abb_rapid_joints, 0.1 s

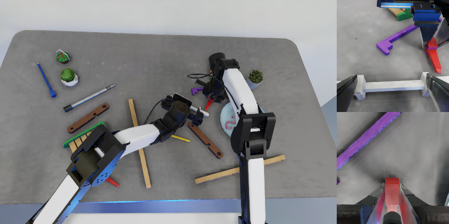R joints 8 144 132 -70 4 38, 518 -248 19, 11 -5 -99, -52 -86 -1, 16. L joints -47 141 98 15 -15 -7, 479 -146 34, 76 -45 -48, -51 -86 1, 85. Camera 3 -1 842, 48 -7 -88, -1 -100 8
T_ROB_R: MoveAbsJ [8.0,143.9,132.3,-69.6,3.5,38.2], vmax, fine, tool0;
T_ROB_R: g_MoveTo 15.6;
T_ROB_L: MoveAbsJ [-47.0,141.1,98.3,15.2,-14.7,-6.9], vmax, fine, tool0;
T_ROB_L: g_MoveTo 85.0;

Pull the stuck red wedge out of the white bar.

T_ROB_R: MoveAbsJ [7.5,145.7,135.8,-71.4,3.5,37.3], vmax, fine, tool0;
T_ROB_R: g_MoveTo 0.0;
